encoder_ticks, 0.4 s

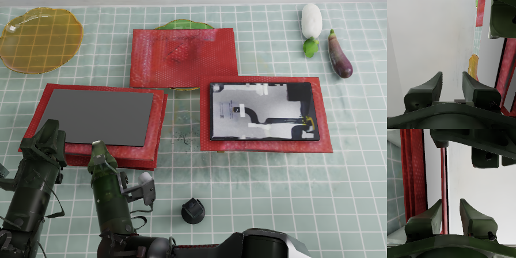R joints 82 131 -93 82 -61 39, 272 207 152, 93 32 -17, 19 -4 98, 27. L joints 2 49 -11 15 -28 -105, 287 283 218, 99 -7 -11, -11 0 -99, 30. Camera -8 1 813, 45 2 -89, 1 -100 -2
2976,3539,991,2983,1351,2494,27,2068,2608,1919,2223,1733,851,30

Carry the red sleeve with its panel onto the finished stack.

2916,3456,1077,3035,1591,2527,27,2065,2599,1911,2224,1742,843,31
